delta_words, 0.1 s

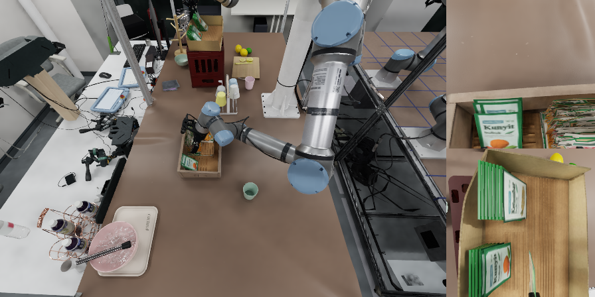R -193 531 1532, 34 94 0, 94 -34 -3, 1. L -176 864 619, -39 92 1, 7 2 100, 88. Camera 1013, -1 82 57, 100 1 0

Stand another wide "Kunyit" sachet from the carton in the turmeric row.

R right 0 close 1 L right 18 down 10 near 46 tipaway 1 ccw 3 tipright 3 close 1
